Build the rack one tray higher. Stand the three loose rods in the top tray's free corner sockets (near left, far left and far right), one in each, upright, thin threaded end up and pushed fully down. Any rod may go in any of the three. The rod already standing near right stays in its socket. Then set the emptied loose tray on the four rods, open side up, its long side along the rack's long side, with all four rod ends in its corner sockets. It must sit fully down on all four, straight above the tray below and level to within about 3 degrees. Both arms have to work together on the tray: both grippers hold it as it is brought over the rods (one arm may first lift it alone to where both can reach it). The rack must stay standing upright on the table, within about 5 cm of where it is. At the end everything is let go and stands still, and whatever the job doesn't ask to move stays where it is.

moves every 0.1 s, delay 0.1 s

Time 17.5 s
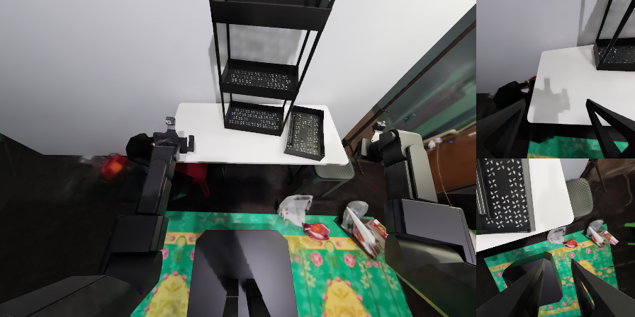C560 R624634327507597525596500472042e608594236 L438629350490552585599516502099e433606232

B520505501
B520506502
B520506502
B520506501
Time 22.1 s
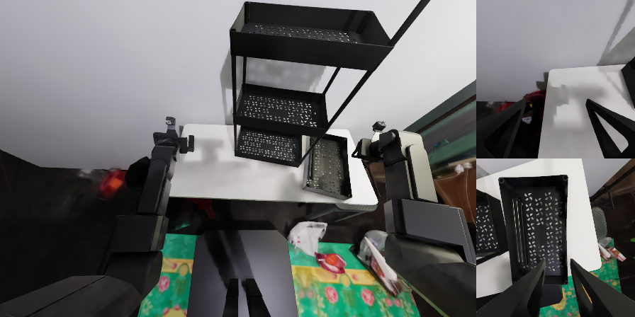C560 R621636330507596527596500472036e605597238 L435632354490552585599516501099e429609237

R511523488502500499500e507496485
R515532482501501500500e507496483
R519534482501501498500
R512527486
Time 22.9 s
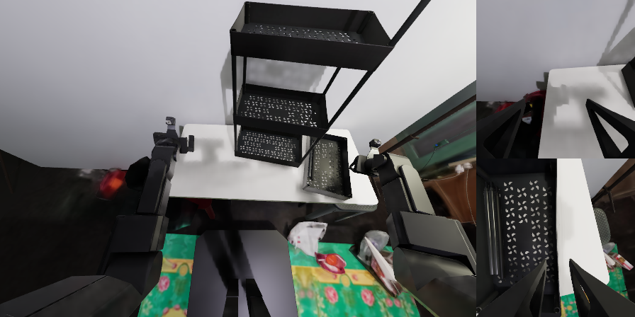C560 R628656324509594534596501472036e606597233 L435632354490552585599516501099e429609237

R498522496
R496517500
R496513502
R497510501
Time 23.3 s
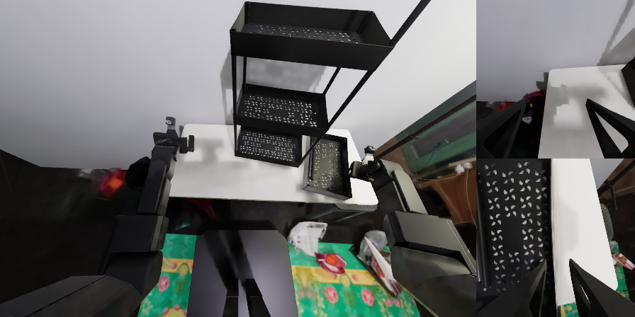C560 R628663323509594532596500471036e605597234 L435632354490552585599516501099e429609237

R497509500
R496509501
R496509501
R496509501
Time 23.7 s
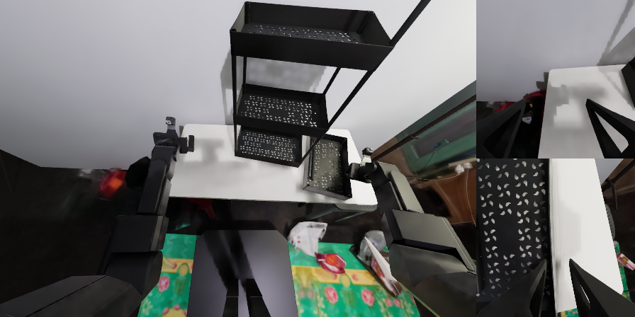C560 R629667323509594532596500471036e605597235 L435632354490552585599516501099e429609237

R497506501
R496503501500500500464
R497500502501500500464
R496500502500499500479
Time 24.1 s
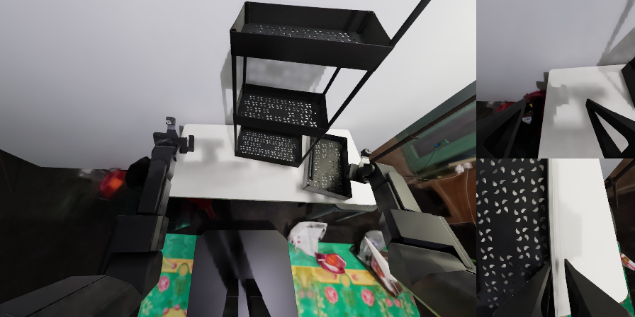C560 R628668323509594532596500471003e605597236 L435632354490552585599516501099e429609237

R497500501
R498500501
R497500501
R498500501
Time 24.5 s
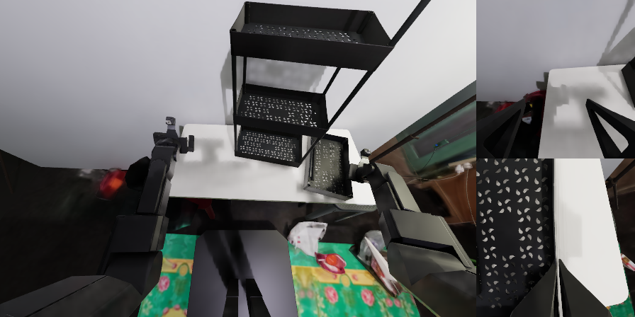C560 R628668323510594532596500472003e605597236 L435632354490552585599516501099e429609237

R498500501
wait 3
R501498500
R503496499
R511496498500498500497
R518496496500496500497
R527498492500494500497
R534498489500492499497
R536498488499492499497
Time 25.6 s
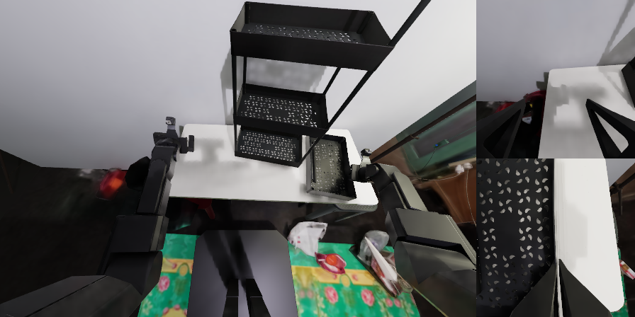C560 R632668323504594535599502484003e609593237 L435632354490552585599516501099e429609237

R533498489498492499497
R530498490498493499497
R528498490499493499497
R524498491499494498497
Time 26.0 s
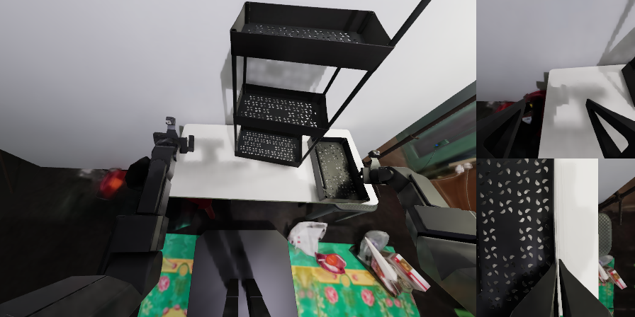C560 R640668321499593536600502498003e616587240 L435632354490552585599516501099e429609237

R521498491498496498497
R517497493498497499497
R516497493498497499497
R515498493499497499497
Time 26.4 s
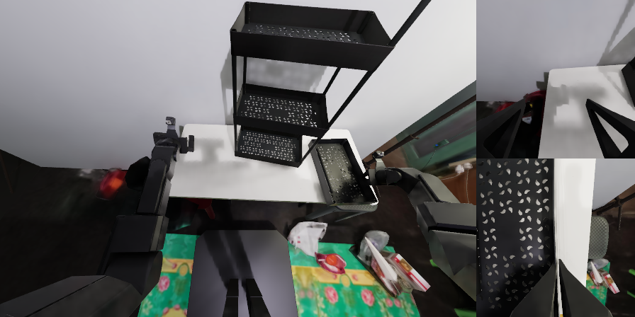C560 R644668320497593535600502505003e619583243 L435632354490552585599516501099e429609237

R514498493499498499497
R512498493
R510498494
R509498494499501498519
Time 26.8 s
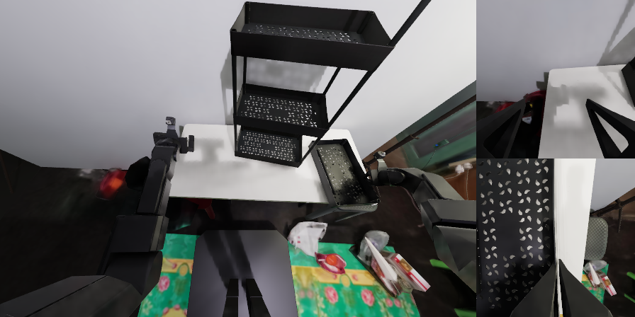C560 R645668320496593535600502507003e620582244 L435632354490552585599516501099e429609237

R510497494499501498519
R508496495499500499515
R508495497
R508496497
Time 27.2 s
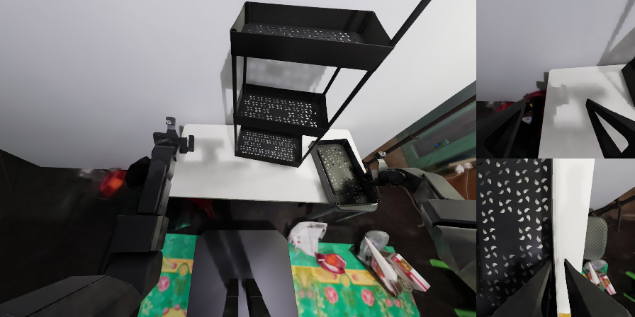C560 R646668319496594535600501507021e621581244 L435632354490552585599516501099e429609237

R505498497
hold
R500499500500500500507
R500499500500500500507
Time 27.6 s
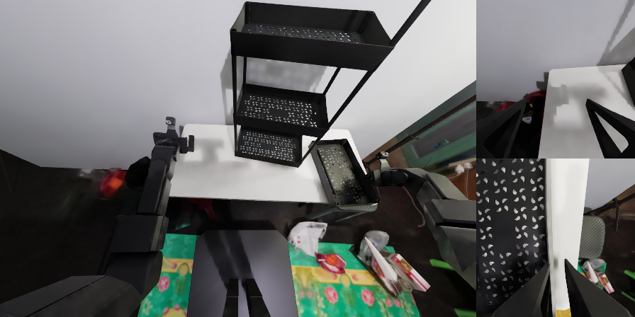C560 R647667319497594535600501507023e621581244 L435632354490552585599516501099e429609237

hold
hold
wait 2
R500493500
R499486500
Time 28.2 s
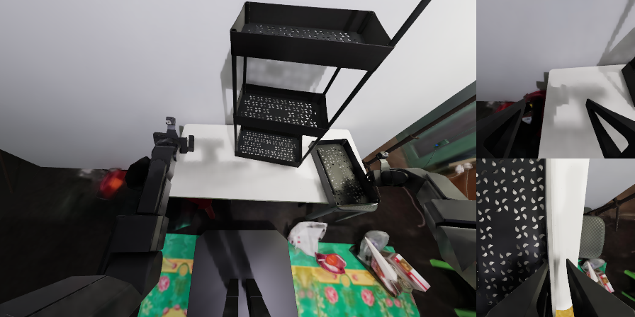C560 R647668318497595532600501507027e621581243 L435632354490552585599516501099e429609237

R489470504501500503500
R482457509500500505500
R462458517499498510500
R444465520498498515500
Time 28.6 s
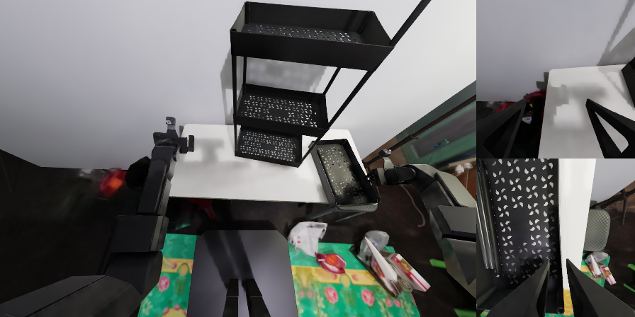C560 R641656317489596525599510506027e620584238 L435632354490552585599516501099e429609237

R437483520498499516492
R434498517497498517492
R449503513496499514494
R464501514498500511500
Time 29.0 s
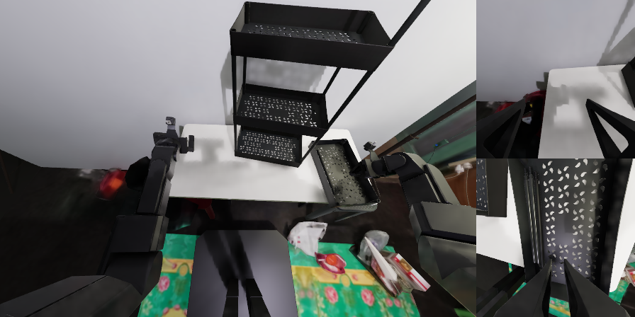C560 R618654321469594516595530507019e614589239 L435632354490552585599516501099e429609236

R476502509499501508500
R483504504498501505500
R487503502499500503500e501497503
R490499505e503496503
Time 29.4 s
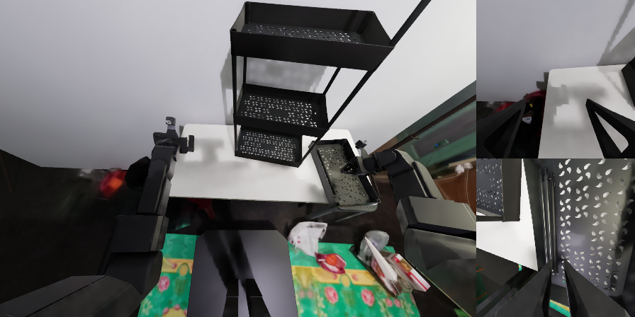C560 R612656323462591515592538504019e612590242 L435632354490552585599516501099e429609237

R497498501
R502495503
R501496503
R499496503
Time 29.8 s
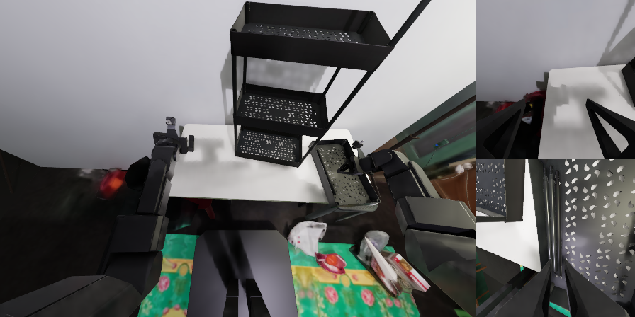C560 R611656322462591514593538505019e612590243 L435632354490552585599516501099e429609237

R499497502
R499497502
R499497502
R499497502
R500497502
R500498501
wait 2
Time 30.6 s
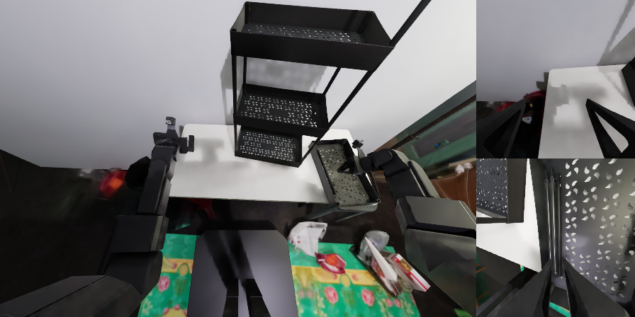C560 R611656323462591515592538505019e612590244 L435632354490552585599516501099e429609237

hold
R500501500498499500500
R500503500497499500500
R499510501492498500500
R498518498487496500500
R496522498489497500500e500489528
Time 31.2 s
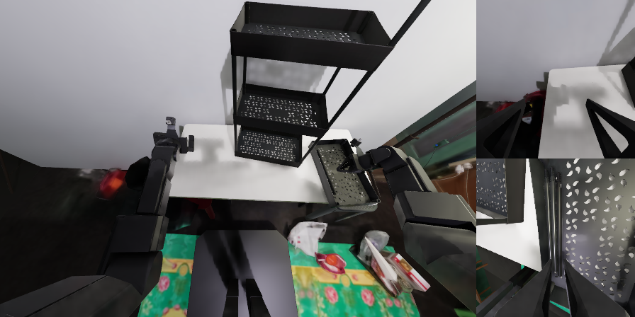C560 R611657325462592506592538506019e612588248 L435632354490552585599516501099e429609236

R494522496493499500500e500492518
R494521491494499500500
R495517491495500500500
R496513495496500500500
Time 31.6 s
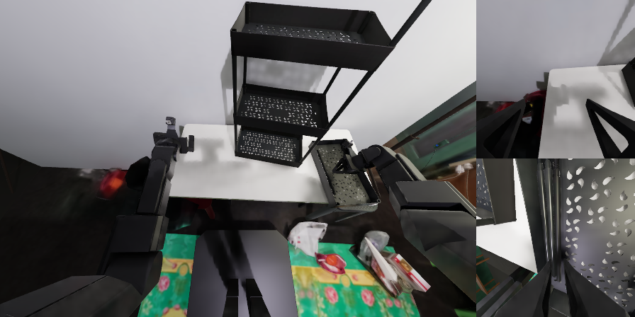C560 R610663324462593501592538504019e612586255 L435632354490552585599516501099e429609237

R493511498
R492511497
R493512494
R493512494
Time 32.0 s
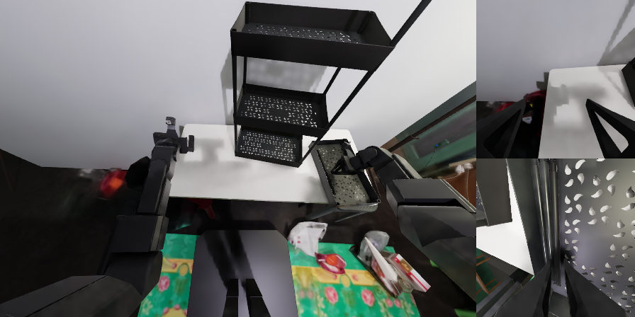C560 R609665324462592500592538504019e611586257 L435632354490552585599516501099e429609237

R493510496
R494507497
R495505497
R496504496
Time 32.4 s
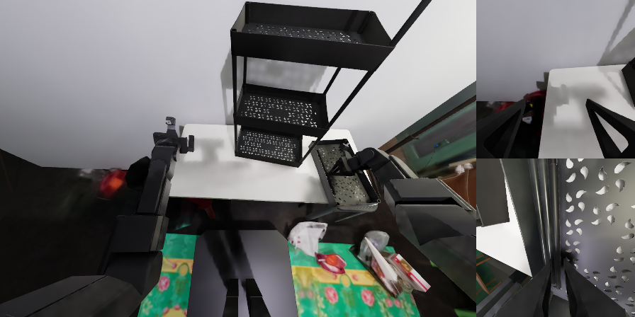C560 R608667324462592500592538504019e611586258 L435632354490552585599516501099e429609237

R496504496
R497503497e501497503
R499502497e502496502
R502500498
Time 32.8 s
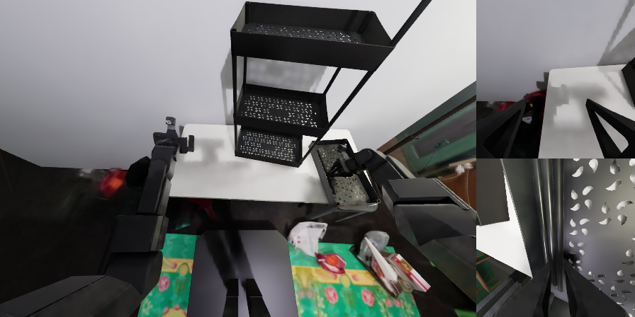C560 R606669323461592498592539505019e610586258 L435632354490552585599516501099e429609237

R502498501
R502498501
R502498501
R501498501
R501498500
R501498500
R501499500
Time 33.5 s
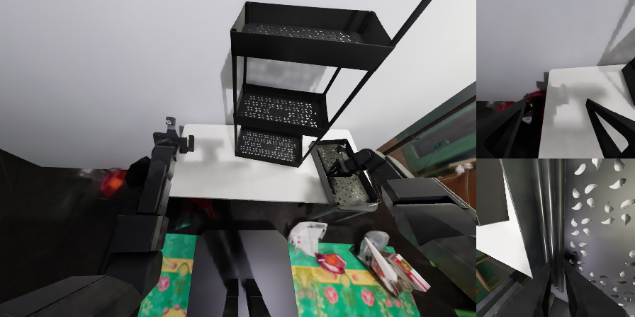C560 R606668324461592498592539504019e610586259 L435632354490552585599516501099e429609237

R501499500
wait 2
R501499499
R501500499499499499500
R501502498
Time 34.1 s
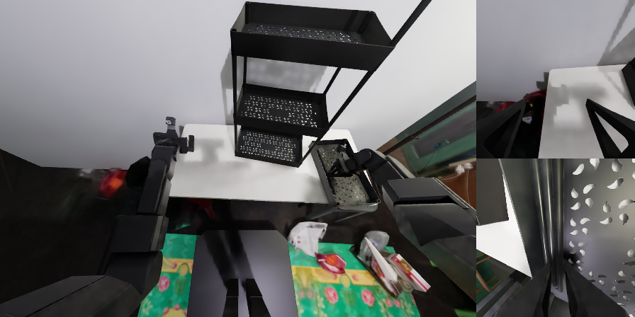C560 R607668323461592498592539504019e611585259 L435632354490552585599516501099e429609237

R501502498
R500504498
R499506498
R498506498
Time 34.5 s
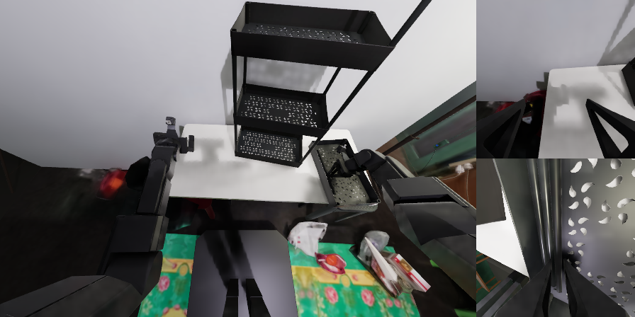C560 R607670323462592498592538504019e611585260 L435632354490552585599516501099e429609237

R497505498
R498504499
R499504500
R500503500
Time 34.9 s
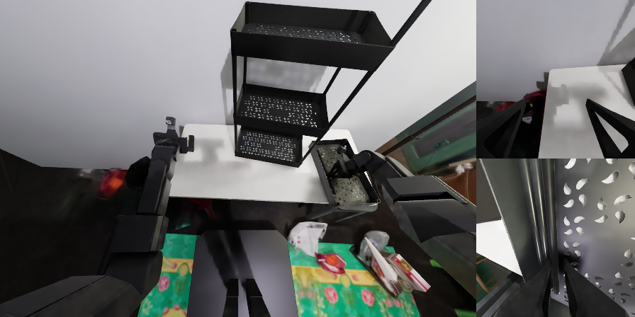C560 R608671323462593499593538504019e611584261 L435632354490552585599516501099e429609237

R501504498
R500504497499500494500
R501504497499500488500
R496503495501496487500
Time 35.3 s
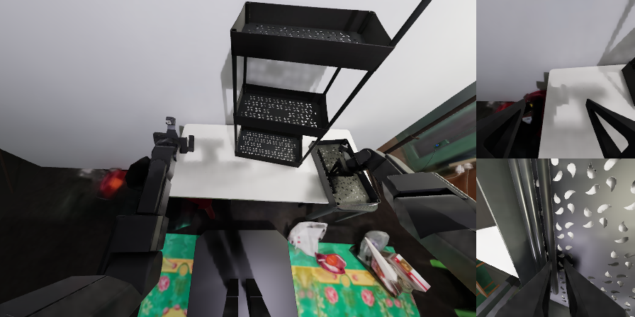C560 R610670325470595500595530503019e611584261 L435632354490552585599516501099e429609237

R496502495501497487500
R496503494500497487500
R495504494500497487500
R494505494500498492500
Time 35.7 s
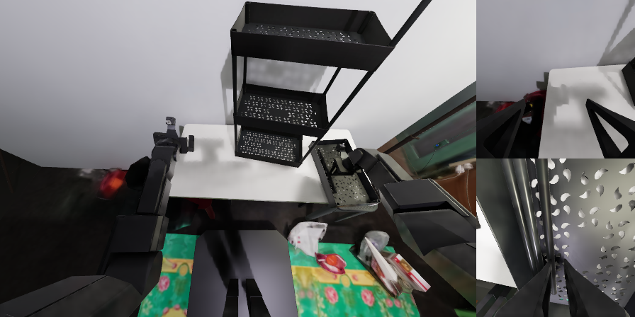C560 R613670325490599500599510503019e611587255 L435632354490552585599516501099e429609237

R491506494
R491504499
R492503500
R493503499499499501481
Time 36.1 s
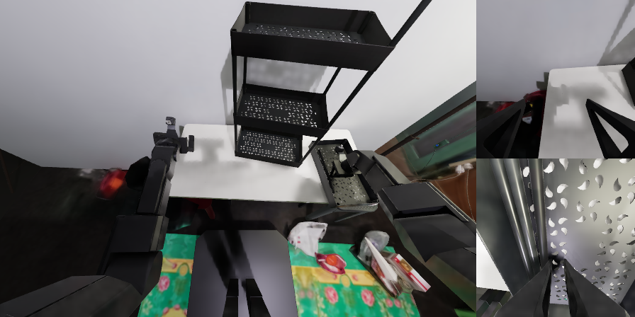C560 R612672324492600500600508504019e610588254 L435632354490552585599516501099e429609237

R493502499499499501481
R493503498499499500495
R493502499
R494502499
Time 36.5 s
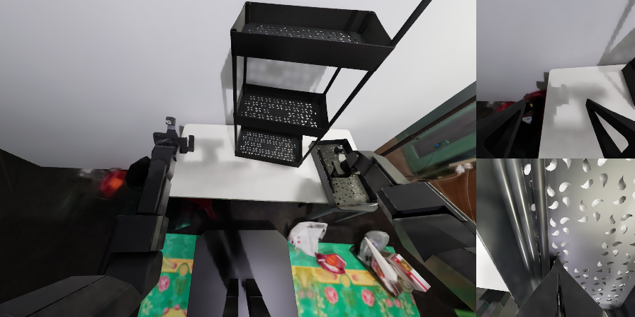C560 R611672323491600499600509504000e610588254 L435632354490552585599516501099e429609237

R498500500
hold
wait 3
R500496500
R499494500500500501500
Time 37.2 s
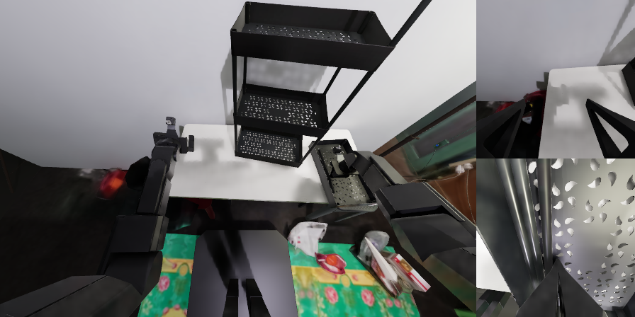C560 R611672323492600498600509505000e610588254 L435632354490552585599516501099e429609237

R499488502501501505500
R499485501501502509500
R501486501501503512514
R504487501501504514514
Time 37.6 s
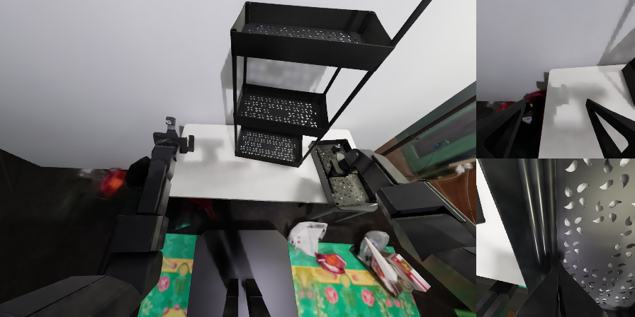C560 R606669324479598498598521506001e610588254 L435632354490552585599516501099e429609237

R508493500500505513519
R509495501500506512509
R509498502500505508505
R509502500500504504500
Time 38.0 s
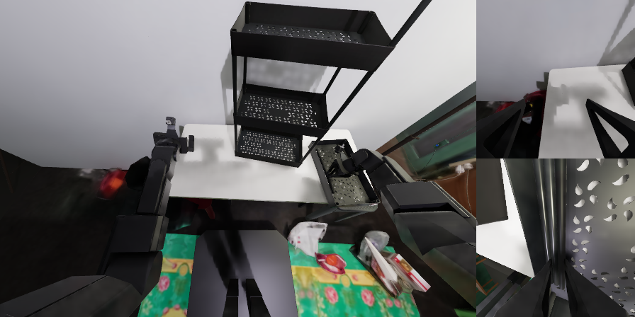C560 R605668323464593498593537503019e611587255 L435632354490552585599516501099e429609237

R507501500500504502500
R505498501500503501500
R504496503
R504496504
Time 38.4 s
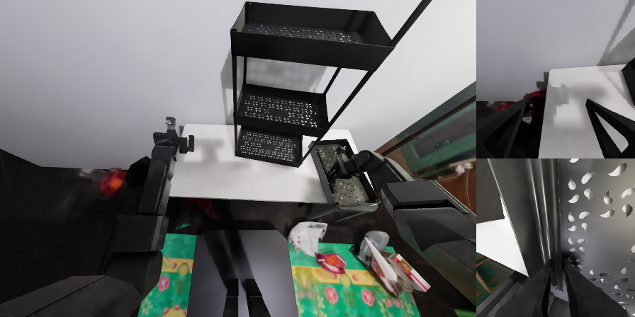C560 R606670322463593498593537502020e611586257 L435632354490552585599516501099e429609237

R504496504
R504495504
R503496503
R503497501
